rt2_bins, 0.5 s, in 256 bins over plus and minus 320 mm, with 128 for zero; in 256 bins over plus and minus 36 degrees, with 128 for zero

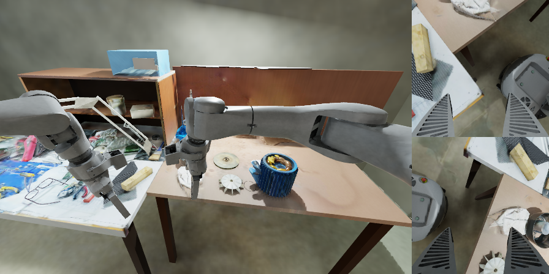R 519 75 176, 23 13 -97, 94 24 25, 119. L 456 337 130, 12 -13 -98, -71 -70 0, 119. Base. Camera 46 22 651, 87 -1 -50, -1 -100 0

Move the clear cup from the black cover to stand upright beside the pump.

0 128 128 128 128 128 128 2 128 128 128 128 128 128 2 137 125 131
